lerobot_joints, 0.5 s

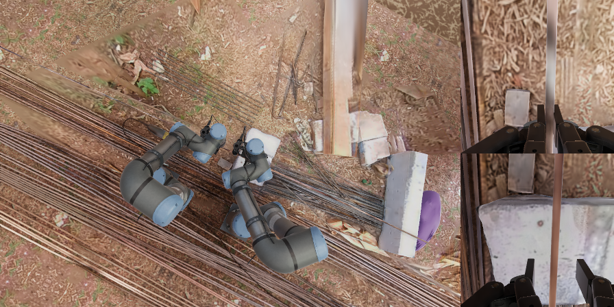R joints -45 -77 -137 -59 87 -48, 327 -130 197, 1 -8 -100, 100 6 0, 42. L joints -98 -84 -139 -46 86 -103, 318 49 164, 1 -7 -100, 100 6 0, 9. Camera 0 1 1686, 20 -2 -98, 45 -89 11
{"right_j1.pos": -44.7, "right_j2.pos": -76.9, "right_j3.pos": -137.0, "right_j4.pos": -59.1, "right_j5.pos": 87.1, "right_j6.pos": -48.5, "right_grip.pos": 48, "left_j1.pos": -98.3, "left_j2.pos": -83.6, "left_j3.pos": -139.4, "left_j4.pos": -46.5, "left_j5.pos": 86.1, "left_j6.pos": -102.5, "left_grip.pos": 10}

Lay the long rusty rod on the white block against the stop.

{"right_j1.pos": -44.6, "right_j2.pos": -74.5, "right_j3.pos": -134.7, "right_j4.pos": -63.8, "right_j5.pos": 87.0, "right_j6.pos": -48.4, "right_grip.pos": 100, "left_j1.pos": -98.3, "left_j2.pos": -83.6, "left_j3.pos": -139.4, "left_j4.pos": -46.5, "left_j5.pos": 86.1, "left_j6.pos": -102.5, "left_grip.pos": 0}
